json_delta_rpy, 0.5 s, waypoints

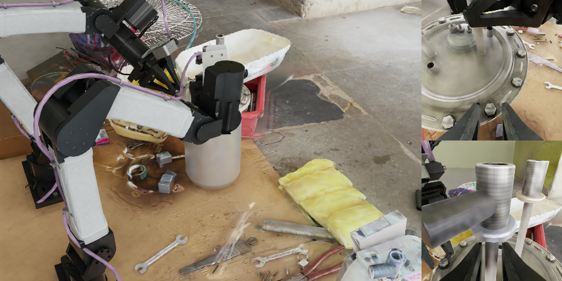R 357 31 299, 25 97 -5, 97 -25 4, 17. L 299 88 254, 48 -67 -57, -82 -58 -1, 19. Camera -86 -905 859, 35 74 -58, 90 -44 0

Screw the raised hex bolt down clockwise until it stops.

{"right": {"position": {"x": -1.9, "y": 3.2, "z": -0.2}, "rotation": {"roll": -0.1, "pitch": -0.4, "yaw": 0.6}, "grip": 0.00}, "left": {"position": {"x": 4.3, "y": 2.8, "z": 14.5}, "rotation": {"roll": -2.8, "pitch": -1.6, "yaw": 25.0}}}
